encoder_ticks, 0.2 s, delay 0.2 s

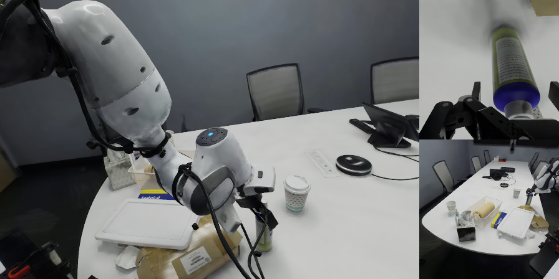R joints -34 47 0 -111 -18 182 13, 589 -350 124, 33 -19 -93, 51 86 1, 80. Camera 130 -528 648, 72 52 -46, 53 -84 -11
1657,2581,2053,783,1845,4118,2201,80

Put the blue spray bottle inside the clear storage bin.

1672,2602,2038,801,1848,4140,2206,80
